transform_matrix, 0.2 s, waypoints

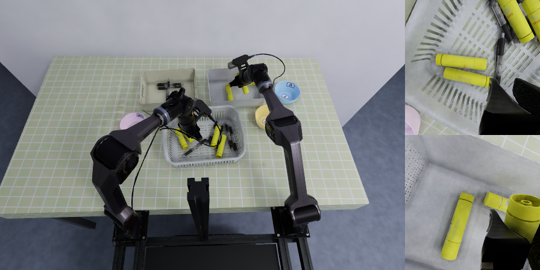R 608 -149 62, 52 12 -85, 38 -92 11, 19. L 308 73 108, 10 -7 -99, -79 -61 -3, 24. Camera -138 14 894, 48 2 -87, 0 -100 -2
right matrix: 0.764 0.385 0.518 0.608 0.381 -0.917 0.119 -0.149 0.521 0.106 -0.847 0.062; gripper: 0.019
left matrix: 0.602 -0.793 0.096 0.308 -0.790 -0.609 -0.069 0.073 0.113 -0.035 -0.993 0.108; gripper: 0.024

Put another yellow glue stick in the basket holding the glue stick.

right matrix: 0.769 0.386 0.510 0.610 0.377 -0.918 0.127 -0.146 0.517 0.095 -0.851 0.039; gripper: 0.014
left matrix: 0.614 -0.785 0.085 0.295 -0.782 -0.619 -0.074 0.063 0.111 -0.021 -0.994 0.088; gripper: 0.025
